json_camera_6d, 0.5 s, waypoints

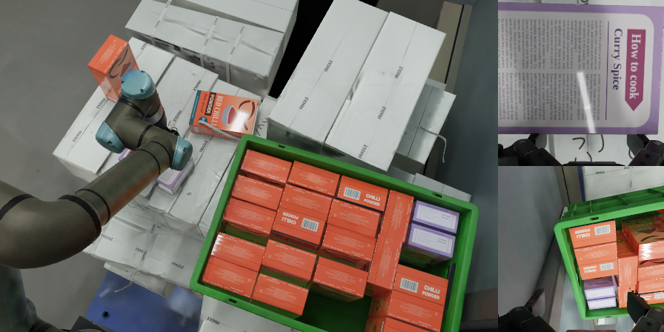R 365 346 768, 23 -7 97, -87 -47 17, 88. L -263 -81 1360, 0 36 93, -86 -48 18, 88. Camera 1271, 0 -36 -93
{"right": {"position": [0.365, 0.346, 0.768], "rotation": [-0.440, 0.882, 0.170, -0.868, -0.466, 0.171], "gripper": 0.088}, "left": {"position": [-0.263, -0.081, 1.360], "rotation": [-0.509, 0.804, -0.307, -0.861, -0.476, 0.181], "gripper": 0.088}}

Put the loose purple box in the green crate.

{"right": {"position": [0.365, 0.346, 0.768], "rotation": [-0.440, 0.882, 0.170, -0.868, -0.466, 0.171], "gripper": 0.088}, "left": {"position": [-0.308, -0.036, 1.344], "rotation": [-0.250, 0.903, -0.349, -0.968, -0.234, 0.088], "gripper": 0.087}}
